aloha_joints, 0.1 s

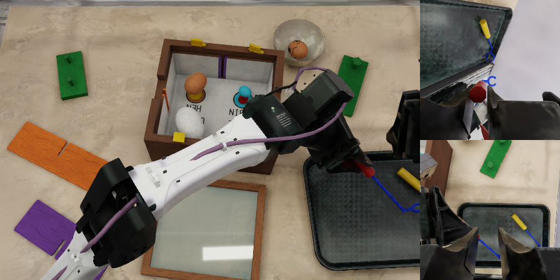R joints -4 60 67 -52 -6 -6, 274 -311 242, 70 4 -71, 7 -100 0, 29. L joints -58 137 128 -37 18 -84, 258 -262 160, 9 -72 -69, 29 -64 71, 17. Camera 0 2 855, 40 0 -92, -1 -100 0
[-1.013, 2.387, 2.225, -0.646, 0.311, -1.461, 0.19, -0.064, 1.050, 1.163, -0.900, -0.100, -0.104, 0.33]

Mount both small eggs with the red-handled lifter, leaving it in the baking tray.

[-1.059, 2.537, 2.315, -0.665, 0.337, -1.596, 0.00, -0.064, 1.050, 1.163, -0.900, -0.100, -0.104, 0.33]
